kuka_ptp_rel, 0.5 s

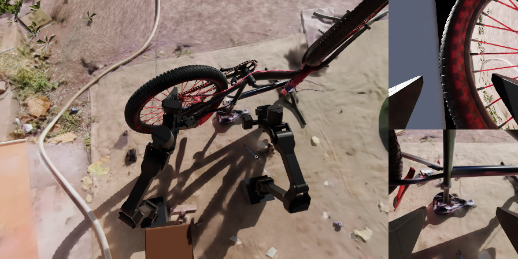R joints 0 70 73 -44 0 -1, 353 -312 387, 76 0 -65, 0 -100 1, 86. L joints -42 87 108 -17 -23 98, 376 67 647, 95 -32 6, 9 8 -99, 86. Camera 20 64 1237, 34 -6 -94, -19 -98 0

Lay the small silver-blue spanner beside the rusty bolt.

R: PTP_REL {A1 -0.70, A2 0.30, A3 -3.86, A4 -1.43, A5 0.24, A6 -4.76}
R: GRIP(30.7)
L: PTP_REL {A1 0.27, A2 -0.14, A3 -0.42, A4 0.47, A5 0.46, A6 -0.15}
L: GRIP(85.6)
